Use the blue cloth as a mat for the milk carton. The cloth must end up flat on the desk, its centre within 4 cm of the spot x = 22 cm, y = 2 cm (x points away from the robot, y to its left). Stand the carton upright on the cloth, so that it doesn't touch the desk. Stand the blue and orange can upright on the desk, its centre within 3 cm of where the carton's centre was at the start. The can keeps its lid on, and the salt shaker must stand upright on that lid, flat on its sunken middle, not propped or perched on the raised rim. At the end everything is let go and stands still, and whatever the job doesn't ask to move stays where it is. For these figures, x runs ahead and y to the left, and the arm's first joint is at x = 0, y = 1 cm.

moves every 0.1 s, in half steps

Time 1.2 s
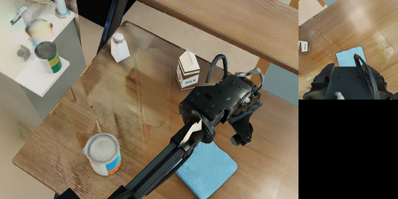C563 R535651310517598513456496590049

R494530494496500504500
R489564486492500510500
R491552488494500508500
R493554486494500508500
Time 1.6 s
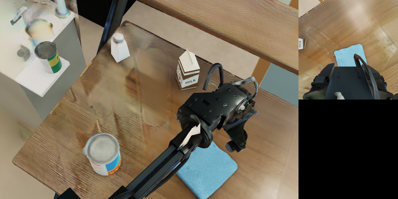C563 R534657309515598511455497589049

R491570486492498510500
R487580483491500512500
R487580483491500512500
R489572484493500512500
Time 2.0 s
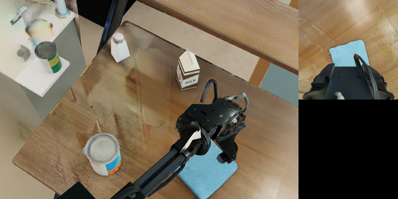C563 R532670308510599507455499589049

R491562486492502510500
R493552486494502508500
R495538488496500508500
R495532488496500506500
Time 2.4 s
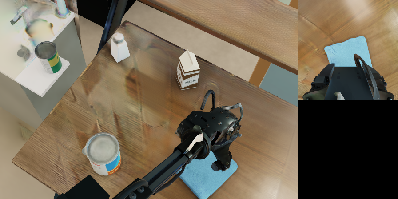C563 R531677307506600504455499589049

R498530490496500506500
R498530490496500506500
R498528490498500506500
R498526490
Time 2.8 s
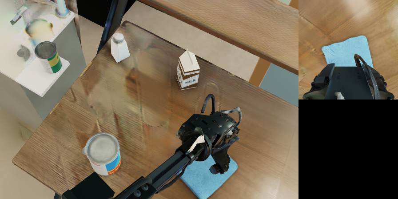C563 R530681306504600503455500589049

R498526490496502504500
R498526490496502506500
R498522492
R500516492
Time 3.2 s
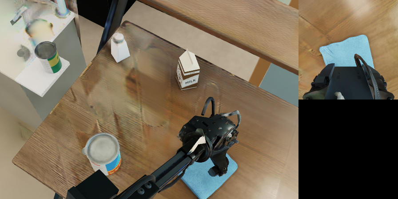C563 R530684306503600501455500589049

R500510494
R500510494
R500510494
R500510494
R500508496
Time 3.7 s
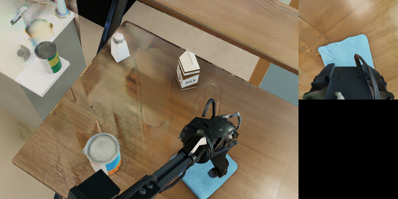C563 R530684305502600501456500590049

R500504496
hold
hold
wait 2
R492516502
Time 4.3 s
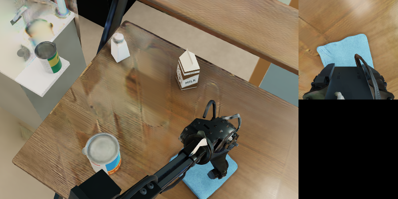C563 R530685305502600501456500590049

R482532503
R484534501
R490528500
R496516502
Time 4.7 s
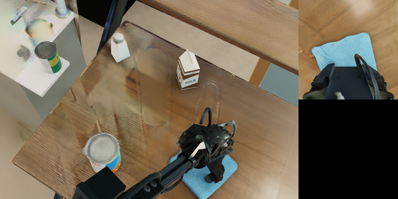C563 R529690304502600502456499590049

R496510502
R494508502
R490508500
R476508493
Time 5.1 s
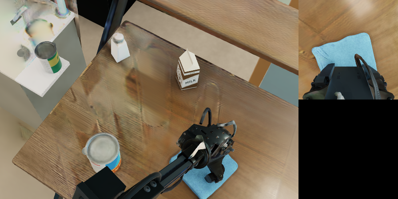C563 R529690304503600503456499590049

R461508488
R445508483
R437506479
R435508475494498504500
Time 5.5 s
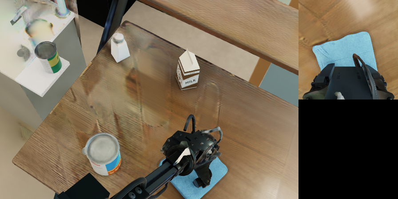C563 R522690302504600504456498590049

R435508475494496502500
R435508475496498502500
R435508473494498504500
R435508473494498504500
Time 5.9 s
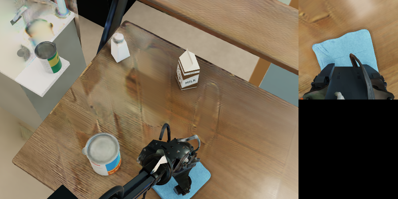C563 R512690298504600505456498590049

R437508473494498504500
R455508478494498504500
R457508480494498504500
R455508478494500504500
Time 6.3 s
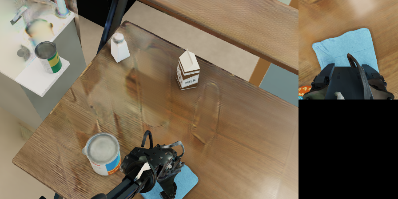C563 R505690296504600505455497589049

R455508480494500504500
R467508484494500504500
R471508485494500502500
R469510483494500502500
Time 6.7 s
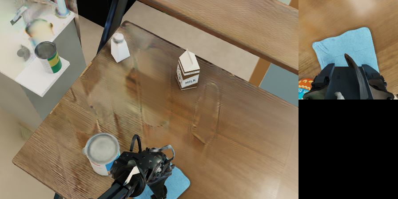C563 R501690294504600505456497590049

R469508483494498504500
R471508483492498504500
R471508483494500504500
R471508483494500504500
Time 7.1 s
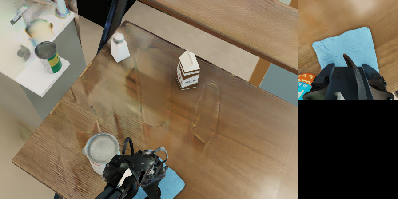C563 R498690293504600505455497589049

R475508485494500502500
R481508487494500502500
R485508489494498504500
R487508489494500504500
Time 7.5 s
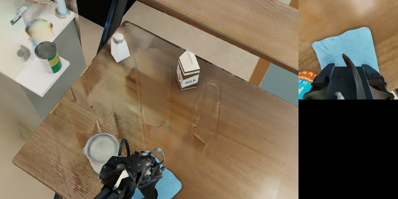C563 R497691293504600505455497589049

R485508489494500504500
R485508489494500502500
R490506490
R492506492
R492506492
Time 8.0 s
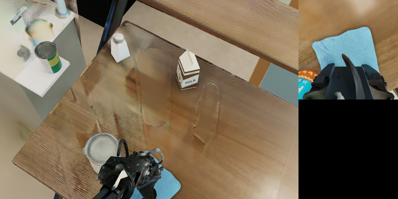C563 R496691293504600505455497589049

R494506494
R494506494
R494504494
R496504494
R496506494
R494506494
R494504494
R496506492
R496506494
R496504494
R496482496
R498458498
R519452521502502494500
R545450556511506485500
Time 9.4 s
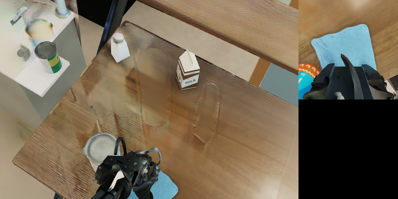C563 R494688290500600498456502590049

R538464548509504488500
R536466546508502490500
R543464554505504488500
R551456568509504484500
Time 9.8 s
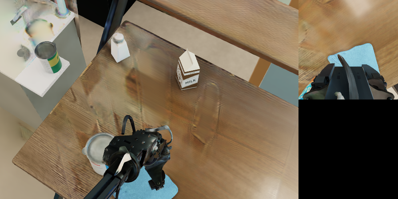C563 R502681301508600503460500592049

R532468545508502490500
R530470545506502490500
R539464558505504488500
R545458572509504486500
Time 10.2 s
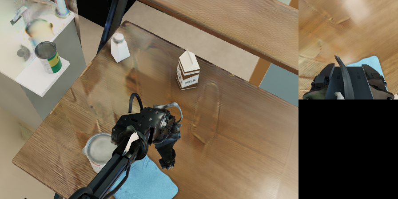C563 R507677308512599505462500592049

R528470547506502490500
R526472547505502488500
R535464560505504486500
R539460572507504486500
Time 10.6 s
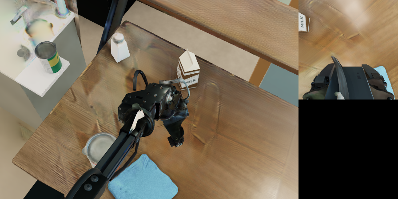C563 R512673319519598507465501594049

R526472547508502490500
R524472545506502490500
R531464561507504488500
R536458576509506484500
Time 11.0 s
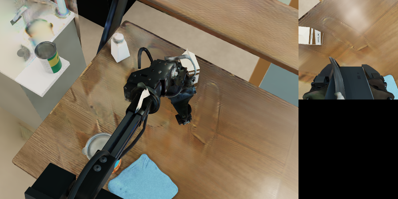C563 R517669329525596508467500595049

R522472547505504488500
R518472549506502490500
R527466563505504488500
R530462575509506486500
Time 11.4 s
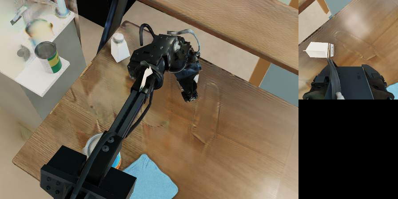C563 R520665340531595509470500595049

R518474547508504490500
R514478541506502490500
R516472545506504490500
R516474547508504490500
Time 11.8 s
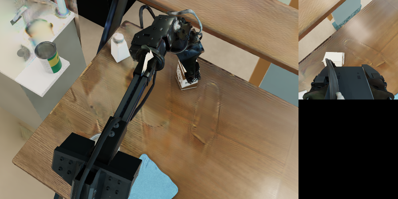C563 R522663348535593511471500596049

R512478539506504492500
R511478531504504492500
R511478524506502492500
R511482518506502494500
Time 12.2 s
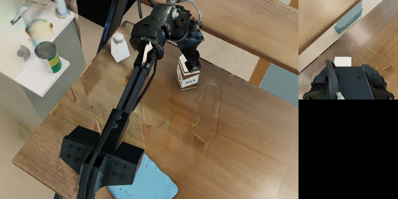C563 R523662354537592511472500596049

R509484516504502494500
R509486518506502494500
R507486518506502494500
R509486516504504494500
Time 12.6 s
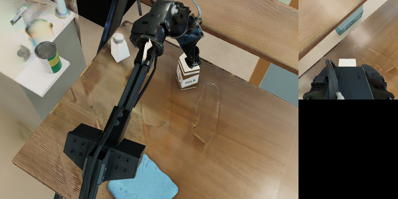C563 R523663356539592511473500596049

R509486516506504494500
R508484510506502494500
R506482504504502496500
R506478502504502496500
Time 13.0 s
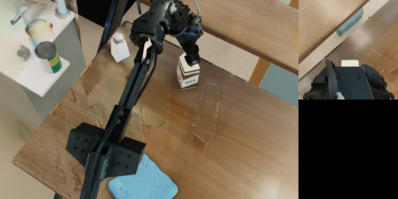C563 R523664358540591511473500596049

R508478502506502496500
R508478502506502496500
R508478502504502496500
R506482502
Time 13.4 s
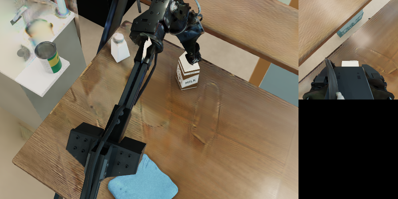C563 R524662358541591512474499597049

R504488500
R502496500
hold
R508528494
R516556489
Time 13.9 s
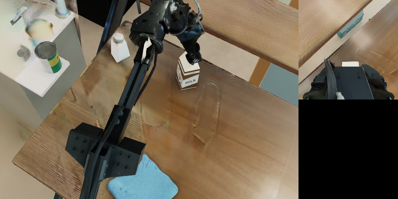C563 R524663358541590513474498597049

R514546489
R506538494
R510540498
R506538496
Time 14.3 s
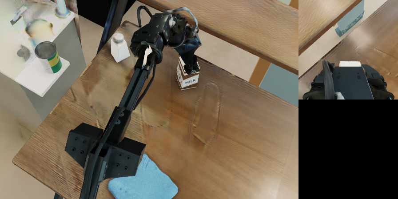C563 R524672358541590512473499596049

R506526498
R508516500
R508512498
R508510498502502500460
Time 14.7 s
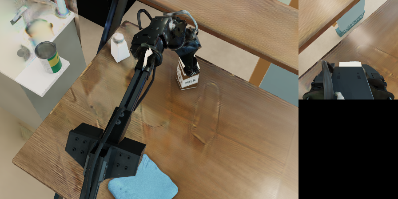C563 R524674358541590513473499596045

R506510498500502500460
R506506498500500500461
R506506498500500500461
R506506500500500500461
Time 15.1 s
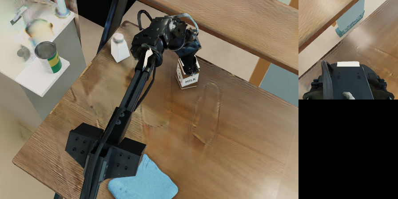C563 R524675358541590513474498596039

R508498498
R504490498
R504478498
R504470500
R504468500
R502470500
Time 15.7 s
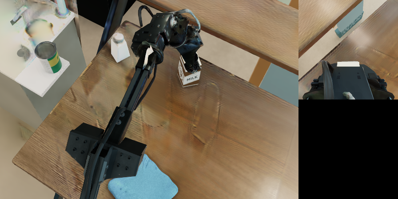C563 R525672358542590512475499597039

R502482498
R502490500
R502490500
R500494500
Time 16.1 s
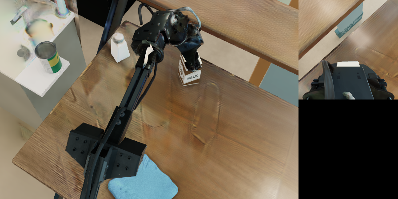C563 R525670358542590512475499597039

R500494500
R500496498
R500494500
hold
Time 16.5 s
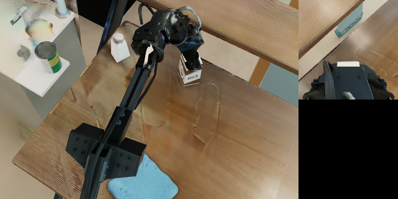C563 R525670358542590512474499597039

hold
hold
hold
R489498476500492500490
R478496453500482500490
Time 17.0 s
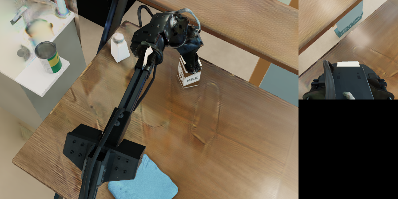C563 R524670356542590512473500596039

R473490437502478500490
R473488433502476500490
R473488435502476500490
R471492437502478500490
